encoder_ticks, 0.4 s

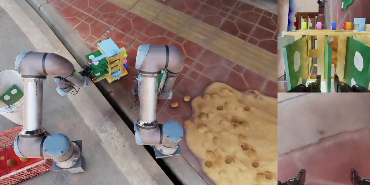R joints 83 -50 136 -178 -96 71, 424 -241 183, 4 -11 -99, 97 23 1, 86. L joints 81 -35 103 -69 -231 90, 691 152 292, 67 -74 2, 1 -2 -100, 28. Camera -335 -2 1546, 51 -13 -85, -14 -99 6
2998,1477,3593,18,959,2856,86,2966,1653,3215,1264,-577,3070,28

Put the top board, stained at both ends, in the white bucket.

2998,1477,3593,18,959,2856,86,3022,1607,3304,1222,-531,3069,28
